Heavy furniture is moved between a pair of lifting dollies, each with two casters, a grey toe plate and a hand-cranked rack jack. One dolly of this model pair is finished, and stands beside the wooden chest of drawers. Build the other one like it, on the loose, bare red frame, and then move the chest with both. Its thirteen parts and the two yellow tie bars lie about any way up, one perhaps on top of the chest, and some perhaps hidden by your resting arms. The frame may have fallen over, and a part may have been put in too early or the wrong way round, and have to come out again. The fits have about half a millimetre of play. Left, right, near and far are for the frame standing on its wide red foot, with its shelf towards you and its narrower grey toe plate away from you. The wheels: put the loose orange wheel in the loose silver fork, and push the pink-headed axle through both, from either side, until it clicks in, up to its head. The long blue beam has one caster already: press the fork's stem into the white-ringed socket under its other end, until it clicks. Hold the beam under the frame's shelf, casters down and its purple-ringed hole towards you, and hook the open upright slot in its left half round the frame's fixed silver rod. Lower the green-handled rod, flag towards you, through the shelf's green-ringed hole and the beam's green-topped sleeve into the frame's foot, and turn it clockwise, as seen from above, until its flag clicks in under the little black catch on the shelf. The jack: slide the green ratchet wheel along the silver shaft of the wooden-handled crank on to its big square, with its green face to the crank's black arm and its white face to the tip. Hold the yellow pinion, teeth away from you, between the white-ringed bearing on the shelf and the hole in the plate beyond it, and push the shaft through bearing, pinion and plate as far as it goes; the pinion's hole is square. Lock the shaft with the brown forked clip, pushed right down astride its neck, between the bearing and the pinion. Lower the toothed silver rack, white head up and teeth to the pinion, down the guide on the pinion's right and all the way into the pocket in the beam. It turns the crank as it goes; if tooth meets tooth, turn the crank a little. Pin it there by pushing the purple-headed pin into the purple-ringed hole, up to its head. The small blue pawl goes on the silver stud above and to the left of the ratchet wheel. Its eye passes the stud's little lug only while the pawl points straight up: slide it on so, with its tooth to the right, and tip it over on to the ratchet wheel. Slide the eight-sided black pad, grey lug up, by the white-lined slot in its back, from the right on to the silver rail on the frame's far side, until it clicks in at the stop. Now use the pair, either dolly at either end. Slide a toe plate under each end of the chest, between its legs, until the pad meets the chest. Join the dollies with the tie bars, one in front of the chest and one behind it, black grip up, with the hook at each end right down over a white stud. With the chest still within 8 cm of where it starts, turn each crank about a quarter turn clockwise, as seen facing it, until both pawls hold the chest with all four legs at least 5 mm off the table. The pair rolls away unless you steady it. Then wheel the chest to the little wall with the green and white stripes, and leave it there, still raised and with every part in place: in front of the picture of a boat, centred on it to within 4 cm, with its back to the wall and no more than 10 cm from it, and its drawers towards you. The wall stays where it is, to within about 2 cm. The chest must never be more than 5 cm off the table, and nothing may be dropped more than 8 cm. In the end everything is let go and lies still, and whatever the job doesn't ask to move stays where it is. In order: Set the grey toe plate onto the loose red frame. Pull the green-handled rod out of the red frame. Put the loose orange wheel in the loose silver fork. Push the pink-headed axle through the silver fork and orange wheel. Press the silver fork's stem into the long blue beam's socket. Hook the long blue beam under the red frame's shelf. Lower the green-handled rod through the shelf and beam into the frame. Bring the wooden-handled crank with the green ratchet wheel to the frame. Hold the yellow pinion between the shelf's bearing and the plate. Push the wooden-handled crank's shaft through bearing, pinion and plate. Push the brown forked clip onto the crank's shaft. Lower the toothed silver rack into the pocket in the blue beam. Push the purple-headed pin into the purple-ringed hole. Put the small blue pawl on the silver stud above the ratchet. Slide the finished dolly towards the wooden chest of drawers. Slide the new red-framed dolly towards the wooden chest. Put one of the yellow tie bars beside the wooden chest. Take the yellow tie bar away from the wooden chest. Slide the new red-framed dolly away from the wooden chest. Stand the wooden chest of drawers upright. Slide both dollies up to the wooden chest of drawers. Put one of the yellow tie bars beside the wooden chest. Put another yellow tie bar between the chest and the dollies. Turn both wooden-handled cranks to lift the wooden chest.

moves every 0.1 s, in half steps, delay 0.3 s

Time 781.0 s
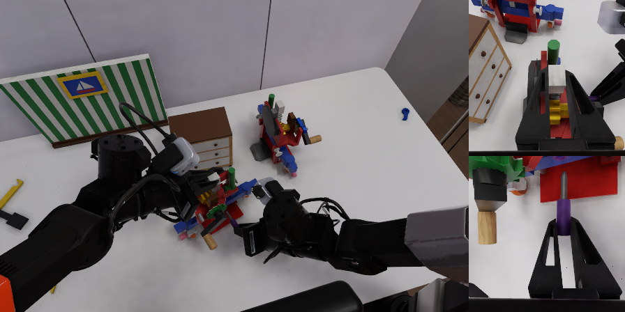C558 R503655299434568531573549547011 L495626313573549548555500416014

R496504505
R498506501
R498504499
R499506498
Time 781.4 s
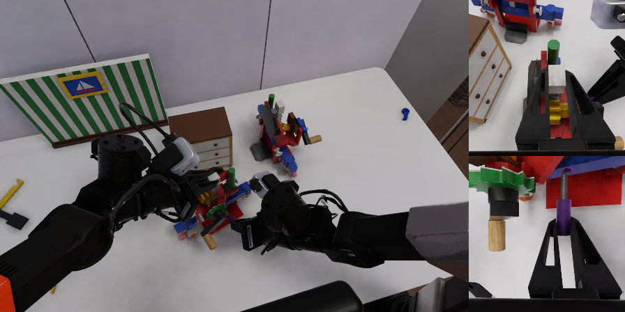C558 R502654301433567531572551548011 L495626313573549548555500416014

R501506498
R501506498
R501504498
hold
hold
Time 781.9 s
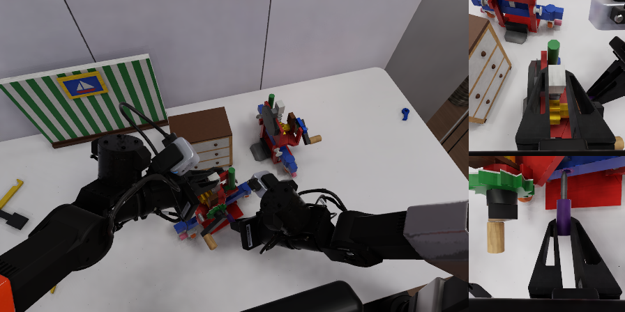C558 R502654301433567530572550548011 L495626313573549548555500416014

hold
R500504500501502498490
R499508502
R496506507
R493504510
R493500510
R492498512
R492498514
